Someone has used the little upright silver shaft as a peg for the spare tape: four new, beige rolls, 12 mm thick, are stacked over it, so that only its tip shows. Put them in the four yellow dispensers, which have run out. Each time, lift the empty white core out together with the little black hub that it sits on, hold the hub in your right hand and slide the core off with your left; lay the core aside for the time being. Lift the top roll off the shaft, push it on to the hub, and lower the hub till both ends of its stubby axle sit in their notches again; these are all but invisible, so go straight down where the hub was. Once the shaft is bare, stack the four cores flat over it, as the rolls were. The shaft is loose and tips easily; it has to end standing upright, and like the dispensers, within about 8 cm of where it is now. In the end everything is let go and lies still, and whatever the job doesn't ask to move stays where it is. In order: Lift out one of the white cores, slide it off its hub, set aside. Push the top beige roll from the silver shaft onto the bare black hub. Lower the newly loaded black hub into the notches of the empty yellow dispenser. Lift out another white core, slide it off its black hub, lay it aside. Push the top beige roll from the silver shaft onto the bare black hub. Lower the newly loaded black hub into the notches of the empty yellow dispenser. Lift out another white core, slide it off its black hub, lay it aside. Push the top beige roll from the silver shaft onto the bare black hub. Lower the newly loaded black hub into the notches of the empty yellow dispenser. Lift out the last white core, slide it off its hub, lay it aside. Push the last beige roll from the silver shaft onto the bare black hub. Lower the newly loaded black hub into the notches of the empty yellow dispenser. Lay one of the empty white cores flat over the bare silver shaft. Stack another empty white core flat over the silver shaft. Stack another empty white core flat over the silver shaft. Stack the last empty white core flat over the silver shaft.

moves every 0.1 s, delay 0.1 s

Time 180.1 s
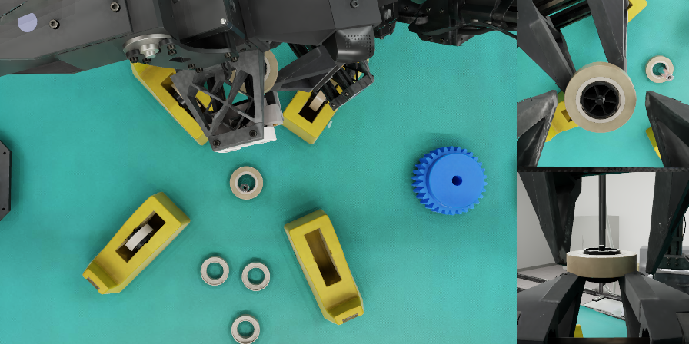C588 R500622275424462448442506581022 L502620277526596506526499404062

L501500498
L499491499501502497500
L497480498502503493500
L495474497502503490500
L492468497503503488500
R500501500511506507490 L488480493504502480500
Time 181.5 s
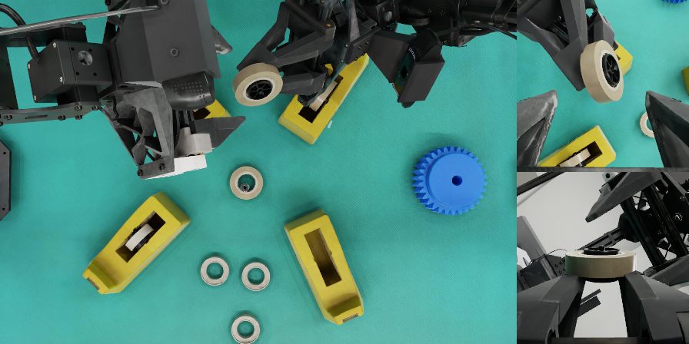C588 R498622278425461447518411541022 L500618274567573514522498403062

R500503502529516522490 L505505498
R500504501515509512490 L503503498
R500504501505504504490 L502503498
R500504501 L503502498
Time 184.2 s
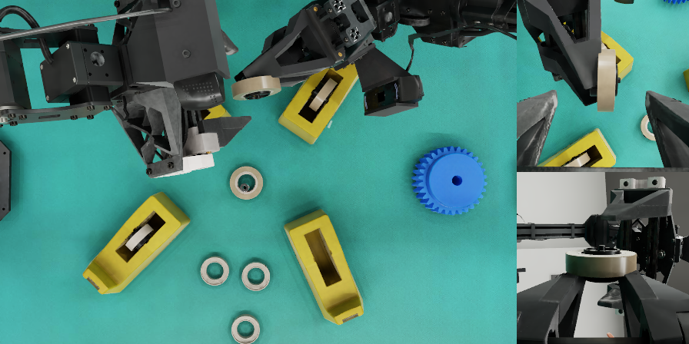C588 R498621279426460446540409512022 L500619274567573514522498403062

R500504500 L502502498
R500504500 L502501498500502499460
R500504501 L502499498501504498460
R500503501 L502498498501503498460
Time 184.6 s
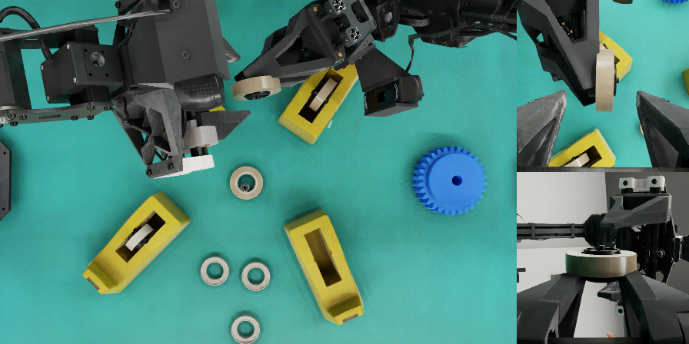C588 R498621279426460446540409512022 L501619273568573512520498402023

R500504500 L501498500500501499471
R500504500 L500498500500500499484
R500504500 L500498501500500499489
R500503501 L500497501500500500490
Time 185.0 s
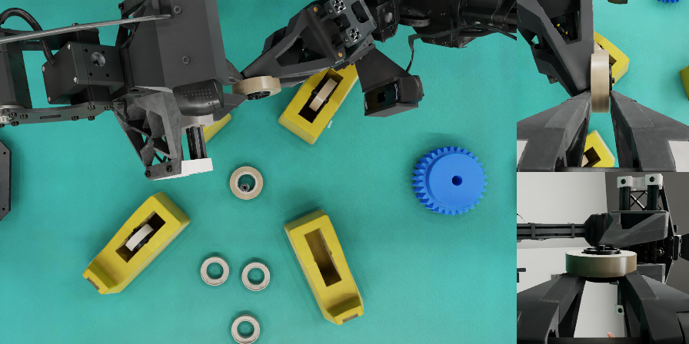C588 R498621279425460447539409513022 L501619273568573512519498402012

R500502501 L500497501501500499490
R500502501 L500497501
R500503501 L500497501
R500503500 L500497501
R500503502 L500497500
R500503500 L501497500
R500502500 L500498500
L501496500
R501502500 L501496500
L501497500
L501497500
R500502501 L501496499
L501496501
L501496500
L501496499
L500495501
L500497500
L501495500
L500497500
L501496500
L500497499
L501496500
R500501499500500499516 L501497500
R500501499500500500516 L501496500
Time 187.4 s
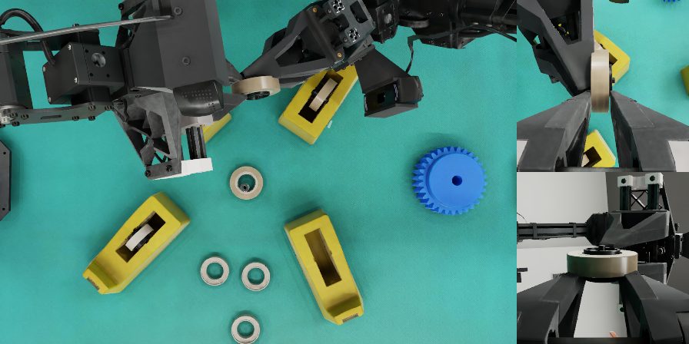C588 R498622279425460447539409513023 L501620273568573512519498402012

R500499500500500500513 L501495500
L501495500
R501498500 L501496500
L500496500
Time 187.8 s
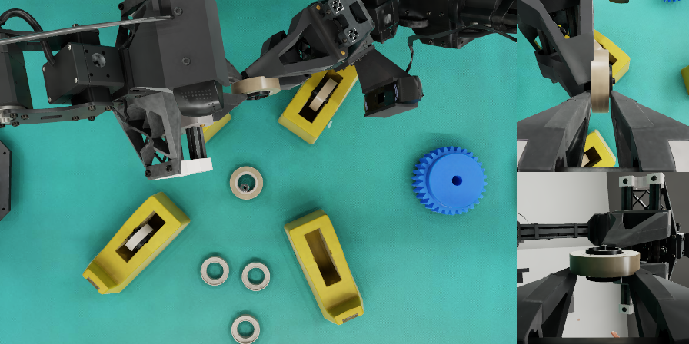C588 R498622279425461447539409514036 L501620273568573512519498402012

L501495501
L501495500
R501498501 L500496499
R510502505 L500497500
R519506510500501501500 L501497500
R537506504501503500500 L507499491500507501490
R550507498502506498500 L513501483499514504490
R556501483502509495500 L520505472499523507490
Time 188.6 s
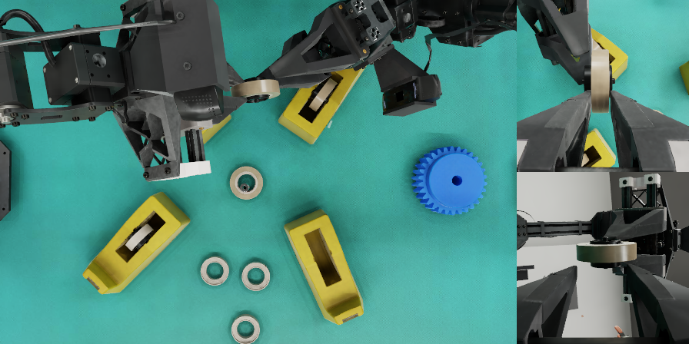C588 R509626279423462449536408513036 L501621270566575507512499401012

R557499472502510493500 L523507463499528509490
R558497465502511492500 L523508460500530510490
R557498465502511492500 L524507458501531510490
R557499466501512491500 L523507457502532510490
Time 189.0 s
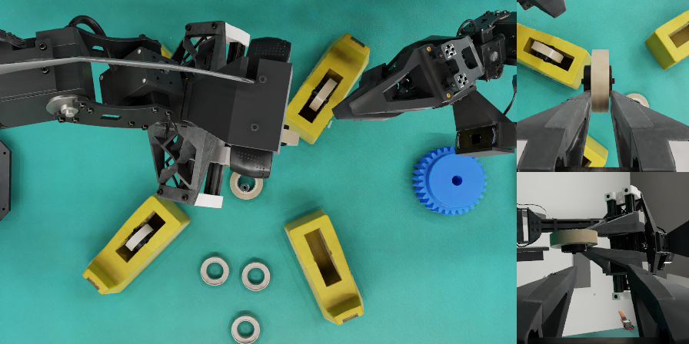C588 R529625268414471458529405507036 L507626258554583486477499403012

R557501467501513491500 L523508459503532510490
R556502468501513491500 L521507459504532509490
R554502468501512491500 L521507460505532508490
R545503473501510491500 L521506460506532508490
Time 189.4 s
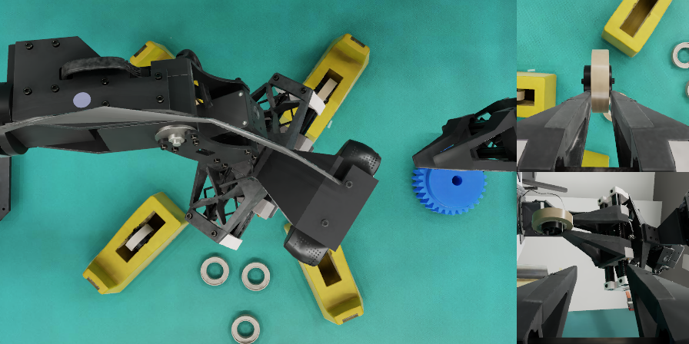C588 R550623256407480470520402501036 L513631245535590473442498418012

R538504478500509492500 L521506460508532507490
R521505488500505495500 L520507461509532506490
R508505496500502497500 L519509463510532505490
R500505501 L519518463507523503490
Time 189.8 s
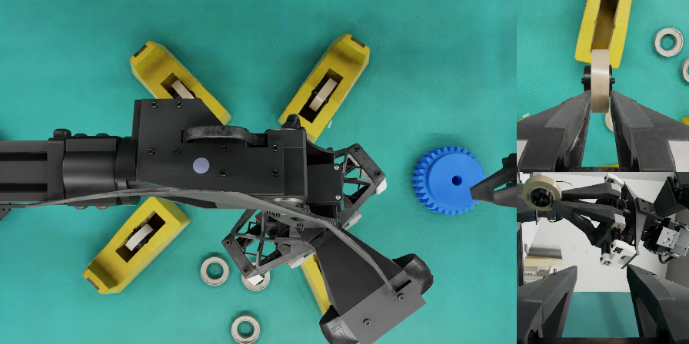C588 R560623250404485476516401498036 L518637233515595474416498447012

R498505502 L520528465504514500490
R498504503 L514534473501507500490
R498504503 L508534482500503500490
R498504503 L504525490
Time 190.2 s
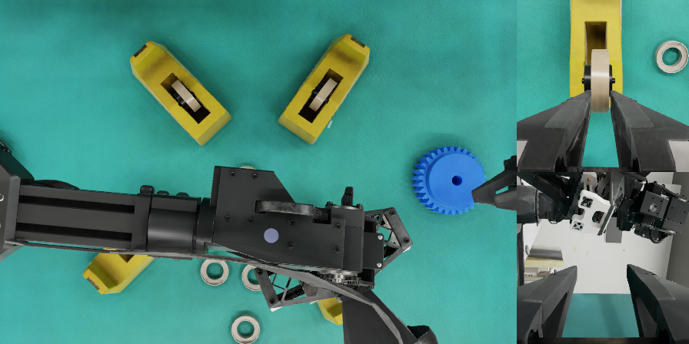C588 R560623249404485476516401498036 L523650224509597476410498457012

R498503503 L500522495
R498503504 L500509497
R498503503 L499502495
R498503504 L499499496
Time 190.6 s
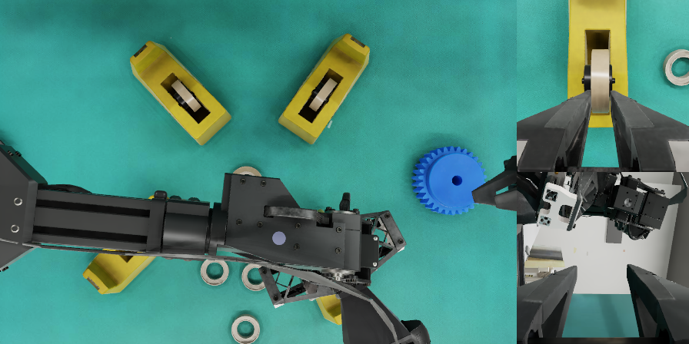C588 R560623249404485476515401498036 L523656224509597476410498456012

R498503503 L499496496
R497503503 L499496496
R498503503 L499496496
R497503503 L499497495
R497503503 L499495496
R498503503 L499496496
R498503503 L500496496
R498503503 L499496496
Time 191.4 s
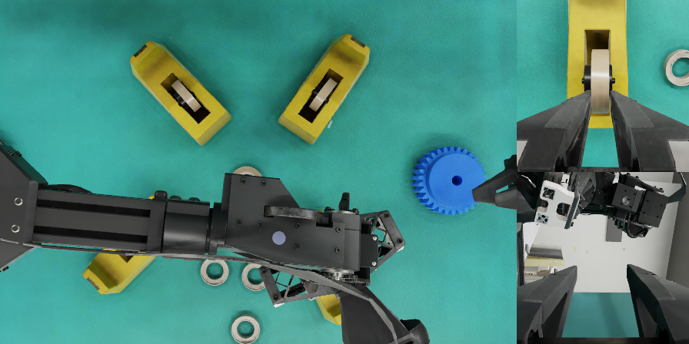C588 R560623249404485476515401498036 L523656224509597476410497456012

R498503503 L500495495
R497503503 L499496497
R497503503 L499496496
R497503503 L499496496
R497503503 L499495495
R498503502 L499496496
R497503503 L499495495
R498504502 L499496496
R498504503 L499495495
R497503502 L499496495
R498504502 L500494496
R497503503 L499495496
R498504502 L499495495
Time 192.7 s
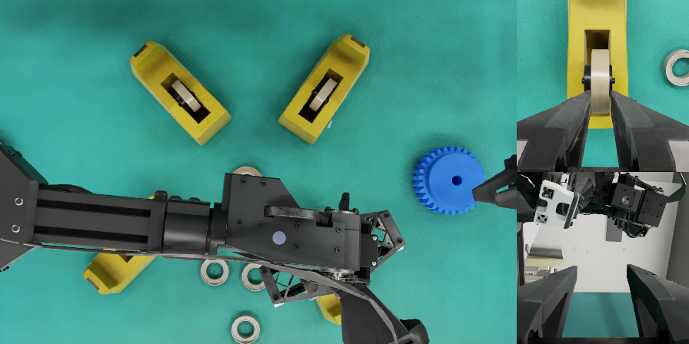C588 R560623250404485476516401498036 L523656224509597476410497456012

R497504502 L499496495
R498503503 L500498497
R497504503 L500501499500501499490
R498504502 L499505499
R498503503
R498503503 L500501499
R498504503 L499503497
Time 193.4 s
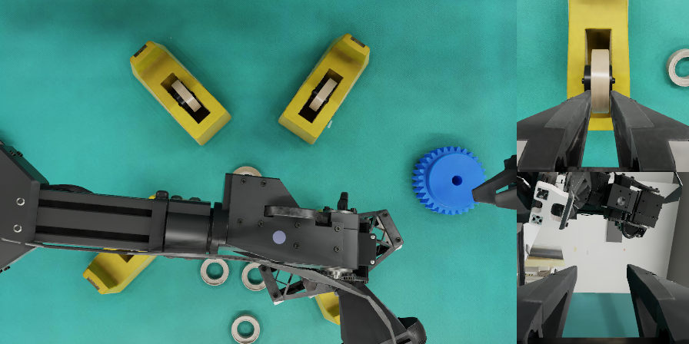C588 R560623249404485476515401498036 L523658224509597477410498456012

R497503503 L500504498500500500490
R497503503 L500503497
R498503503 L499505497
R498503502 L500503498
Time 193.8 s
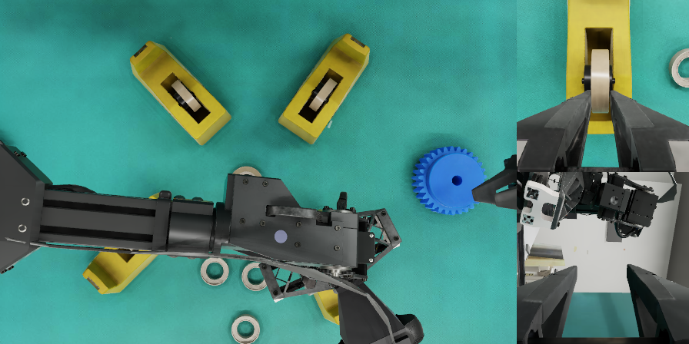C588 R560623250404485476515401498036 L523661224509597477410498456012

R498503502 L500503497499499499490
R498503502 L499503496
R498503503 L500501497
R498503502 L499502496
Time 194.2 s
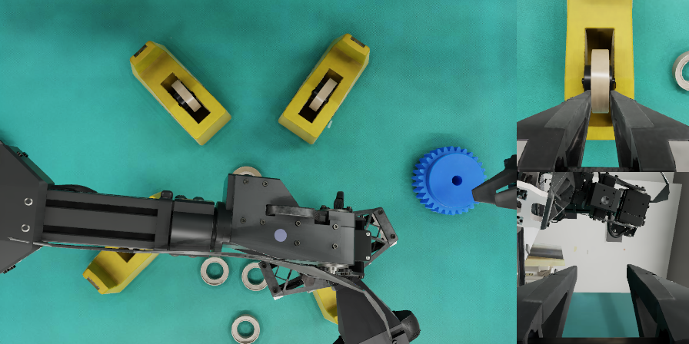C588 R560623250404485476515401498036 L523663224509597477411498455012

R497503503 L499502496
R498503502 L499502497
R497503503 L499502496
R498503503 L500502495
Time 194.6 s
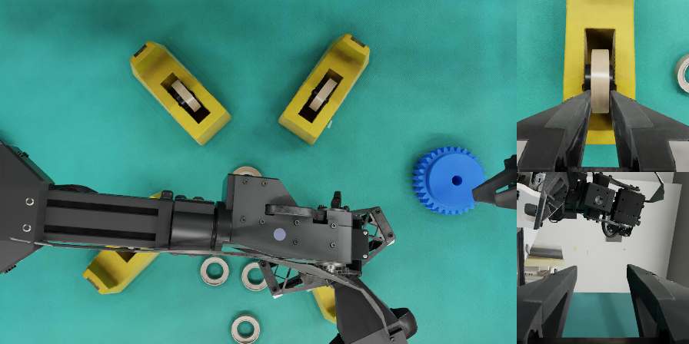C588 R560623250404485476515401498036 L523665224510597477411498455012

R498503502 L499504496499500500490
R497503503 L499504495
R497503503 L499505496
R497503503 L499505497
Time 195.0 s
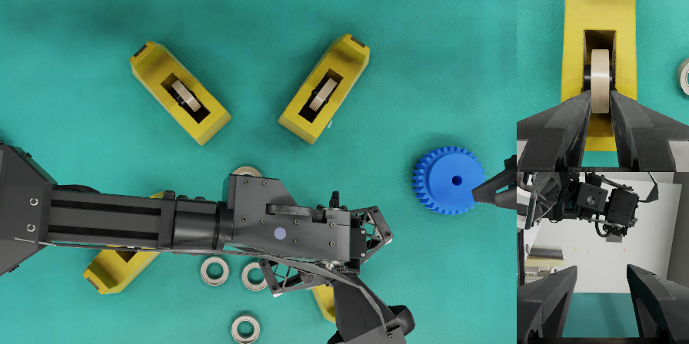C588 R560623250404485476515401498036 L523667224510597477411498454012

R498503503 L500500500
R498504503 L500500500
R498503503
R498504502 L499501498
R497503503
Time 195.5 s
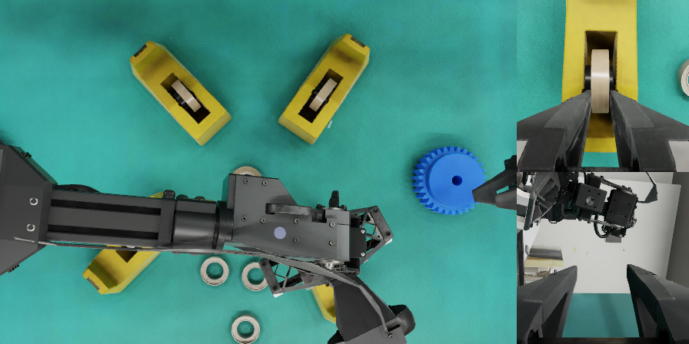C588 R560623249404485476516401498036 L523667224510597477411498454012

R497503503
R497503503 L500500498500500500531
R498504503 L498502498500500501531
R498504502 L500499498500500500524
R497504503 L501498499500500499506
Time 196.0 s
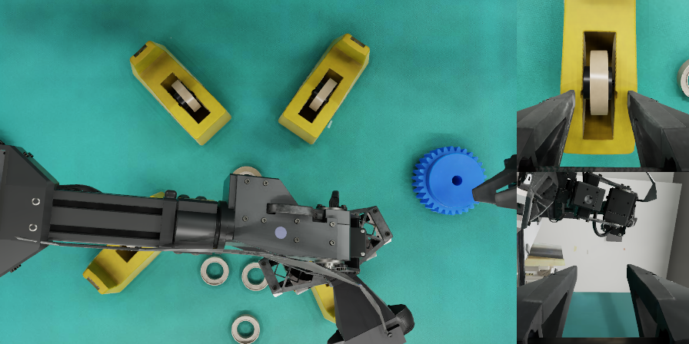C588 R560623250404485476516401498036 L523667224509597477411498454041

R497503503 L500498499
R497503503 L500498499
R498503503
R498503503 L502481500500500498500
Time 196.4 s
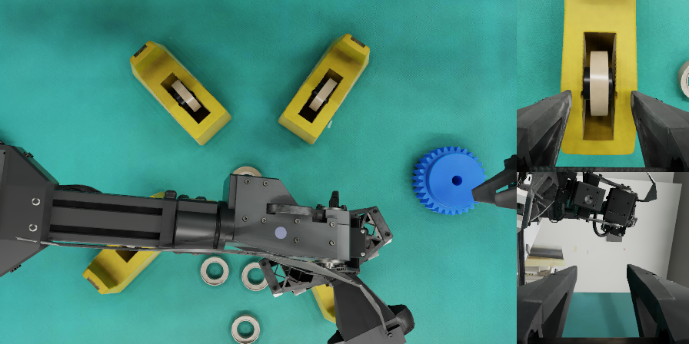C588 R560623250404485476515401499036 L523667224510597477411498454041

R498503503 L504464498500500496500
R498503503 L491457501500505497500
R498504503 L479454504500511497500
R497503503 L457463506499523497500
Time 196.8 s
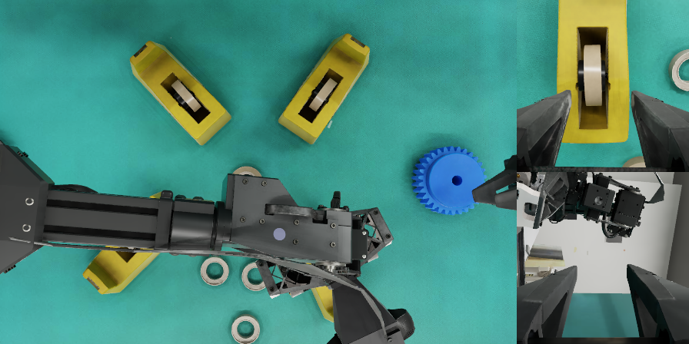C588 R560623249404485476515401498036 L520661224507597477408497460042

R498503502 L443476507499531496500
R497503503 L435486509499535497500
R497503503 L433489508499535497500
R498502502 L432491508499536498500
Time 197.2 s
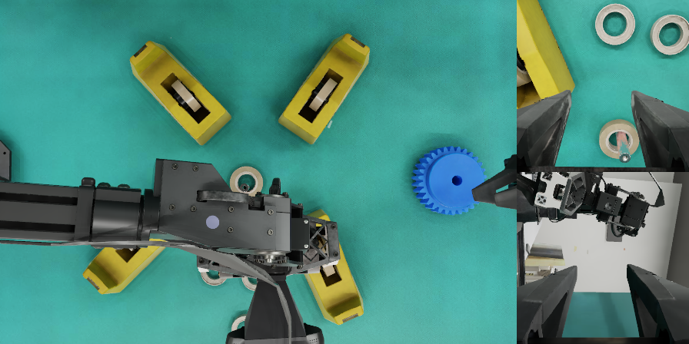C588 R560623250404485476515401498036 L497658227497597474400498503042

R498503503 L430495508498536499500
R498502503 L430495506498537499500
R498503502 L430496505498537499500
R498504503 L441499506499531499500
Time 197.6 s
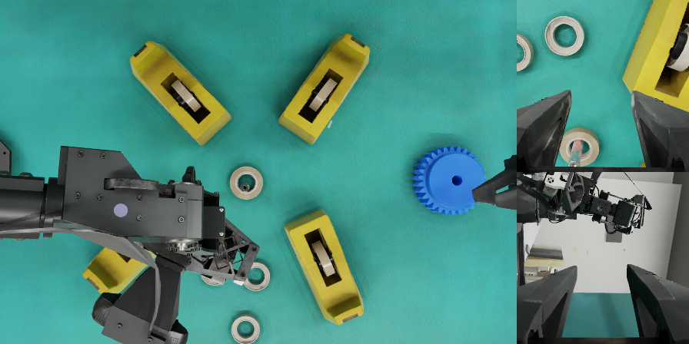C588 R560623249404485476515401498036 L473657230487596475413501549042

R497504503 L450503504499525500500
R497503503 L467513502500514501500
R497503503 L481520501500506501500
R498504503 L492515499
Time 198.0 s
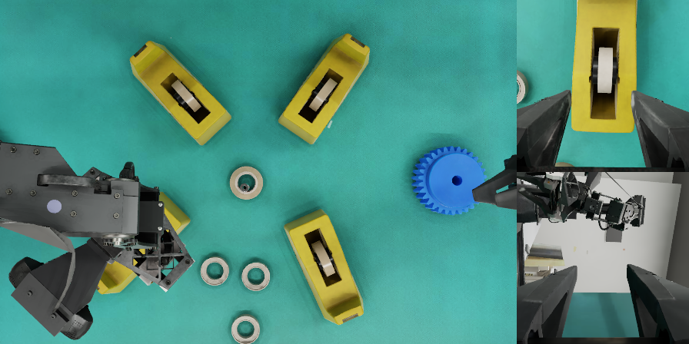C588 R560623250404485476516401498036 L460661232482596478425501566042

R497504503 L496507499
R498503503 L496502498
R498503503 L497501498
R497503503 L497501499
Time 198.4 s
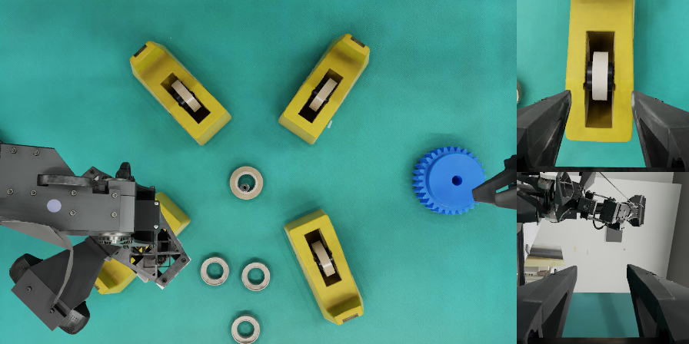C588 R560623250404486476515401498036 L460662232483596478425502566042

R497503503 L497501498
R498503503 L497502498
R498504502 L497501498
R498503502 L497501498
R497503502 L497501499
R498503503 L497502499
R498503502 L497502498
R498503502 L497501498
R497503503 L497501498
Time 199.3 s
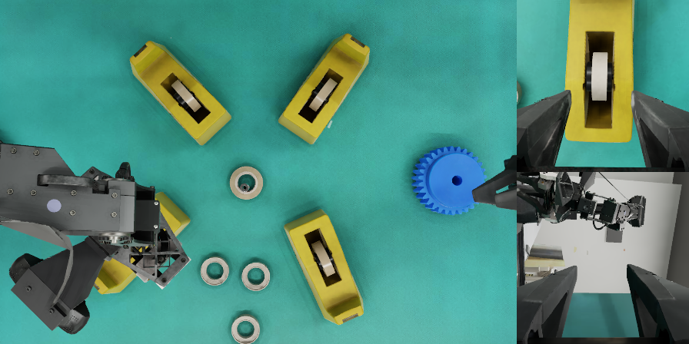C588 R560623249404485476515401498036 L460662232483596478425502567042

R498504503 L497501499
R498503503 L497501499
R497503503 L497501498
R497503503 L498501498
R498503502 L497501499
R497503503 L498500499
R498503503 L497501498
R498504503 L497501498
R497503502 L497501498
R497504503 L497501499
R497503504 L497501498
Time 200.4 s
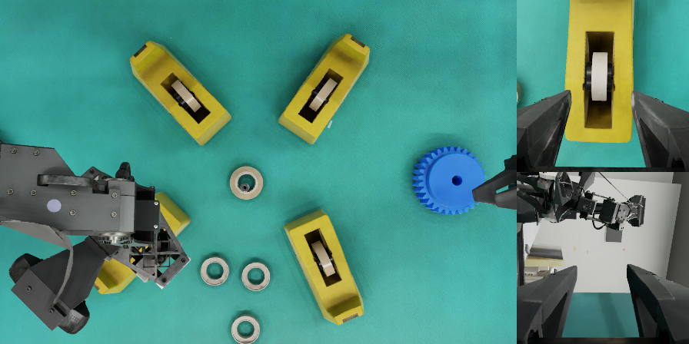C588 R560623250404485476516401499036 L460662232483596478425502567042

R497503503 L497501498
R498504502
R498503503
R497502503 L498501499
R498503502 L499503500
R497502502 L498507500500499502500
R497503504 L498508500
R498503503 L500509500
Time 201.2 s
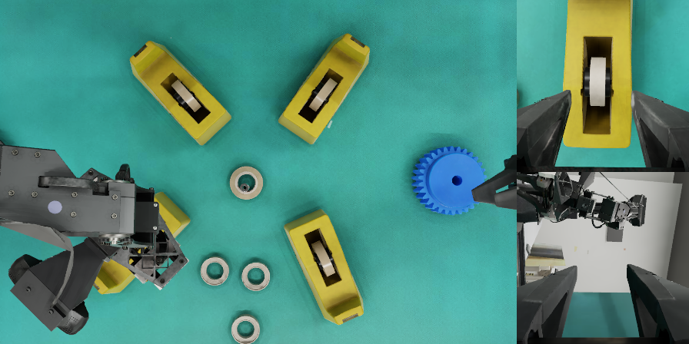C588 R560623250404486476515401498036 L459664232481596478425501567042

R497502503 L500509500
R498503503 L500510501
R498503502 L500510501500499500500
R498502503 L499510500
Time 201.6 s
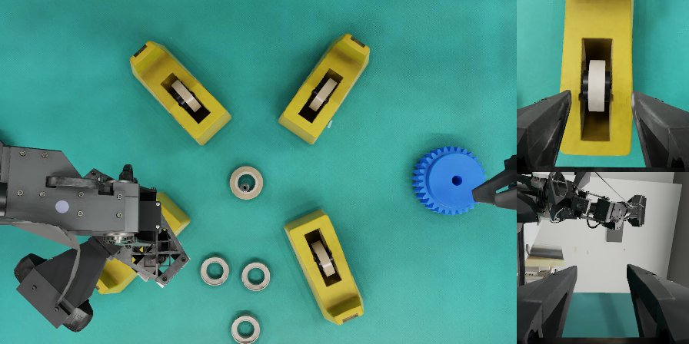C588 R560623249404485476515401498036 L459666232481596478425501566042

R497503503 L499508500
R498503503 L500506500
R497503503 L500506501
R498502503 L500500500
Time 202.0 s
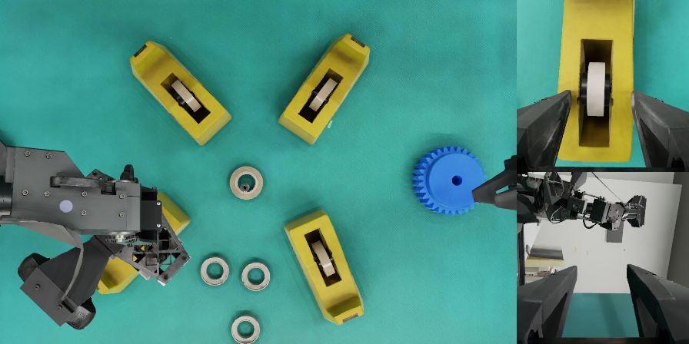C588 R560623250404485476515401498036 L459668232481596478425501566042

R497503503
R498503503 L499500500
R498503504 L500499500
R498504503 L502498500
R498503503 L502497500
R497503503 L502498499
R497503503 L502498501
